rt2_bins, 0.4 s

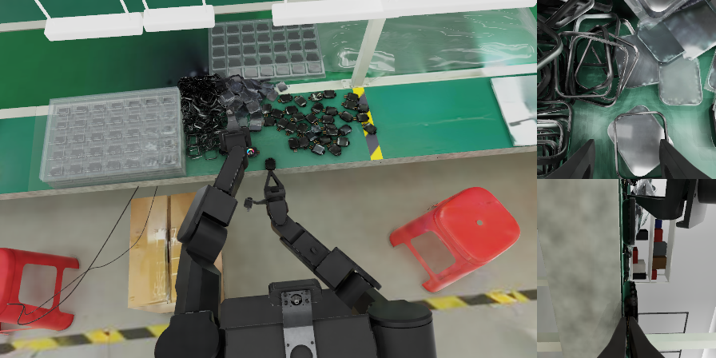R 531 6 3, 100 8 0, 0 -1 100, 2. L 689 121 15, 61 7 -79, 10 -100 -1, 43. Camera 36 41 1165, 38 -2 -92, -9 -100 -2

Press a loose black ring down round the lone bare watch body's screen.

0 128 128 128 128 128 128 255 129 128 129 128 128 128 143
